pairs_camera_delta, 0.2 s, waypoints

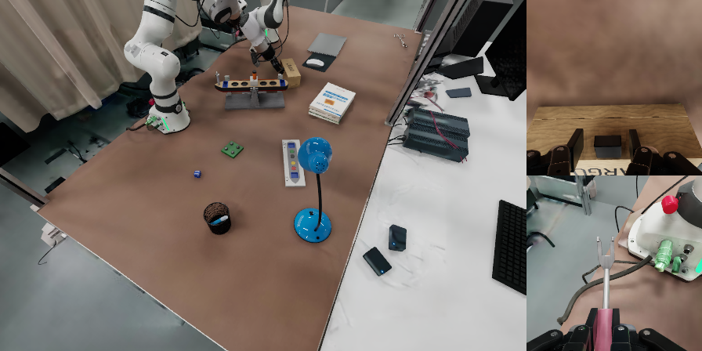R -166 -968 1574, 6 -6 100, 100 7 -6, 18. L 104 -635 1428, 57 39 73, -16 -81 56, 50. Camera 849, -1 -59 -81

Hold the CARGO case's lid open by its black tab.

R: position x=+0 y=+0 z=+0 rotation rx=+0.1 ry=+0.0 rz=+0.0 grip=-18 | L: position x=+2 y=-2 z=+1 rotation rx=-0.8 ry=-0.4 rz=-1.5 grip=-1
